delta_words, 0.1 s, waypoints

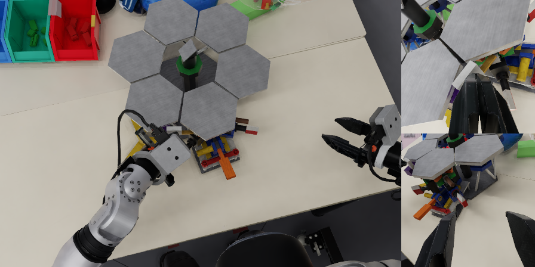R 251 723 243, -75 38 54, 65 27 71, 47. L -52 758 241, 43 51 74, 62 43 -66, 0. Camera 929, 0 95 31, 100 0 0

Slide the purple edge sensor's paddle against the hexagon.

R right 0 tipnear 1 open 1 L right 3 away 4 tipaway 0
